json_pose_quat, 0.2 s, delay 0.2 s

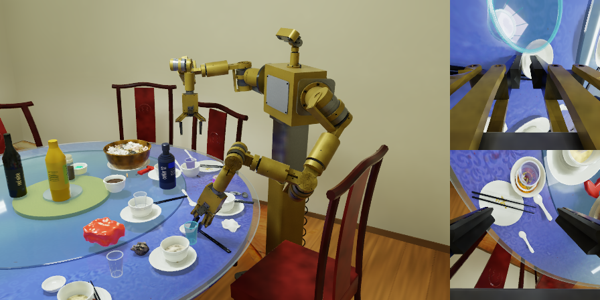R 407 -256 211, 0 0 -100, 97 -25 0, 89. L 571 385 31, 29 -39 -87, 52 -70 49, 13. Camera 931 1744 877, -32 -88 -34, -94 34 0
{"right": {"position": [0.407, -0.256, 0.211], "rotation": [0.001, -0.789, -0.614, -0.002], "gripper": 0.089}, "left": {"position": [0.571, 0.385, 0.031], "rotation": [0.240, 0.919, 0.302, 0.078], "gripper": 0.013}}

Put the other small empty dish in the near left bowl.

{"right": {"rotation": [0.000, -0.789, -0.614, -0.003], "gripper": 0.091}, "left": {"position": [0.573, 0.382, 0.028], "rotation": [0.239, 0.920, 0.301, 0.078]}}
